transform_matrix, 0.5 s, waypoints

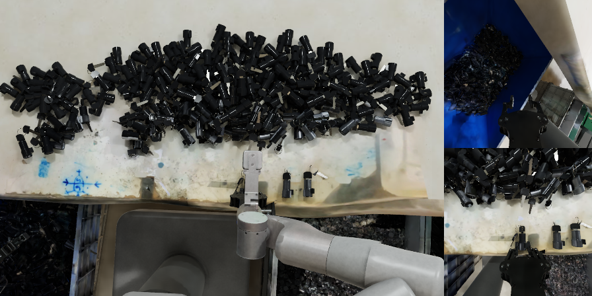R 293 -206 23, 33 -1 -94, -2 -100 0, 25. L 151 405 -83, 39 -29 -87, 54 -70 47, 44. Camera 299 -151 1292, 8 1 -100, 2 -100 -1
right matrix: 0.942 -0.023 0.335 0.293 -0.023 -1.000 -0.006 -0.206 0.335 -0.002 -0.942 0.023; gripper: 0.025
left matrix: 0.745 0.539 0.393 0.151 0.656 -0.697 -0.288 0.405 0.119 0.473 -0.873 -0.083; gripper: 0.044

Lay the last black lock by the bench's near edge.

right matrix: 0.942 -0.015 0.336 0.292 -0.015 -1.000 -0.003 -0.208 0.336 -0.002 -0.942 0.020; gripper: 0.044
left matrix: 0.745 0.539 0.393 0.151 0.656 -0.697 -0.288 0.405 0.119 0.473 -0.873 -0.082
